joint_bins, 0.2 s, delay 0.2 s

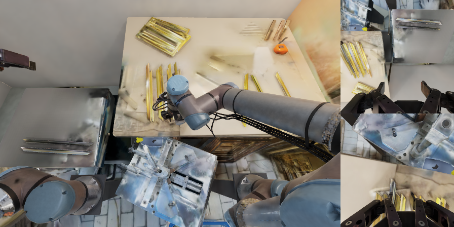R joints 120 -75 120 -135 -90 20, 356 -27 44, 0 -1 -100, -19 98 0, 45. L joints 73 -126 112 -101 -82 -15, 369 447 423, 46 0 -89, -1 100 0, 88. Camera 72 9 764, 40 -2 -92, -1 -100 1

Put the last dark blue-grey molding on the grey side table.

128 128 127 129 128 128 132 128 128 128 128 128 128 255
